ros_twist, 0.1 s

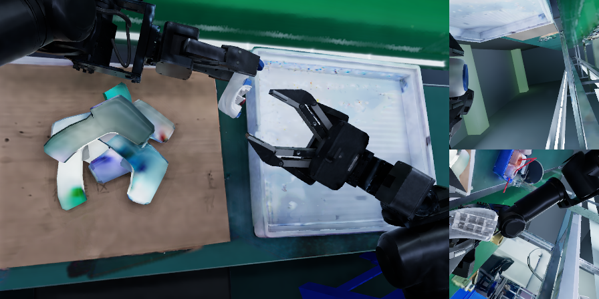R 284 -27 247, 48 87 -8, 81 -41 42, 55. L 371 -33 186, -23 -97 12, -17 16 97, 48. Camera 154 201 697, 18 -35 -92, -7 -94 34

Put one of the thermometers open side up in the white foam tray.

right_twist: {linear: {x: 0.028, y: 0.052, z: -0.006}, angular: {x: -0.03, y: 0.02, z: 0.01}}
right_gripper: {position: 0.054}
left_twist: {linear: {x: 0.000, y: 0.000, z: 0.000}, angular: {x: 0.00, y: 0.00, z: 0.00}}
left_gripper: {position: 0.005}
